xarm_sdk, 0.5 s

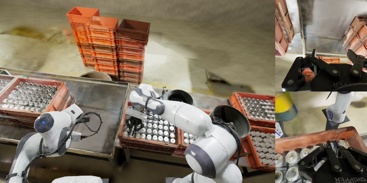R 301 40 245, -67 26 -70, 36 93 0, 14. L 348 359 362, 49 0 -87, 1 100 1, 88. Camera -42 33 1126, 62 -3 -78, -2 -100 3
right.set_servo_cartesian([300.7, 40.2, 245.2, 179.9, -45.8, 158.8])
right.set_gripper_position(137)
left.set_servo_cartesian([347.6, 359.0, 361.6, 179.6, 29.2, 179.5])
left.set_gripper_position(844)

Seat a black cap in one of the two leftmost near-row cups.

right.set_servo_cartesian([302.8, 41.3, 240.3, 179.6, -46.0, 159.2])
right.set_gripper_position(3)
left.set_gripper_position(850)
